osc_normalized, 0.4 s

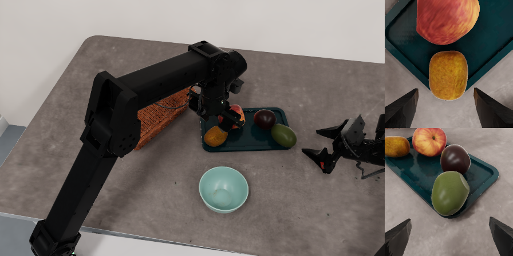R 384 -263 70, 48 72 -50, 83 -56 -1, 81. L 399 7 83, 13 -9 -99, -56 -83 0, 56. Camera -135 -2 722, 62 8 -78, 13 -99 0

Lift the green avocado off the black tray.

[0.027, 0.143, -0.057, -0.007, -0.008, -0.252, -0.85, -0.038, 0.035, 0.057, -0.071, -0.073, -0.051, -1.00]
